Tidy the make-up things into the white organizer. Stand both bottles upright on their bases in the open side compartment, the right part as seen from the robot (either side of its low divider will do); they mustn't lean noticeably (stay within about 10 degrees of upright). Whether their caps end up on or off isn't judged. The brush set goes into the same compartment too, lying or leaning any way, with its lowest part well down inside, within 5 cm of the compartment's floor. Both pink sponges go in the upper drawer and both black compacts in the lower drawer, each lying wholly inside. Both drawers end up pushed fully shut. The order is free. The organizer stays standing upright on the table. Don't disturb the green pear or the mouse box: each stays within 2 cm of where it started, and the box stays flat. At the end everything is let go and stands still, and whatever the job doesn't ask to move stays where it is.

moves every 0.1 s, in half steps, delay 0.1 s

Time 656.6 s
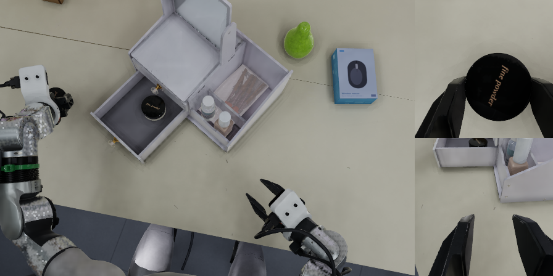C577 R524693272438543566573501568035e545692204 L422706321492583555599499517052e428666256

L639434464520564476490
L624458467527580492490
L616470475530586497490e468478461
L597482483533586507490e470468469
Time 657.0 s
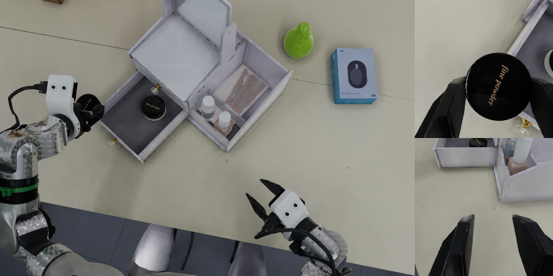C577 R524693272438543566573501568035e545692204 L444698314522578559597487480052e425668251

L597488483531588508490
L581512485517572510490
L557532488503554518490
L526556495486528523490
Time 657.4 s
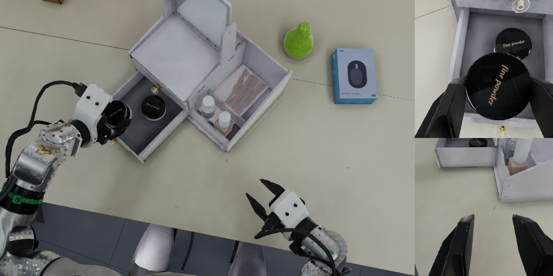C577 R524693272438543566573501568035e545692204 L459698310546572552577497436052e422664248

L503568497479510527490
L489570497481500520490
L489560497489498512490
L490534503495498506490
